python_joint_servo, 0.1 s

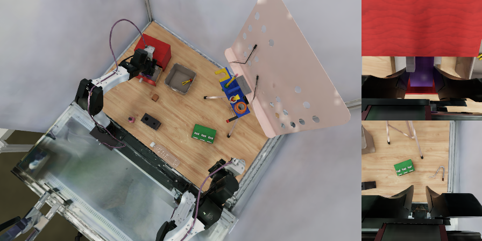R joints -4 53 76 -65 -4 -3, 221 -313 286, 74 1 -67, 1 -100 0, 34. L joints 2 105 71 -16 -5 -7, 452 337 72, 63 12 -77, 20 -98 1, 62. Camera 170 -107 1087, 13 8 -99, 60 -80 1
right.servo_j([-0.078, 0.924, 1.330, -1.139, -0.076, -0.058])
right.gripper.move(0.034)
left.servo_j([0.041, 1.827, 1.238, -0.287, -0.088, -0.125])
left.gripper.move(0.062)

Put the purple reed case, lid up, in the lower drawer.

left.servo_j([0.053, 1.849, 1.185, -0.226, -0.078, -0.108])
left.gripper.move(0.021)
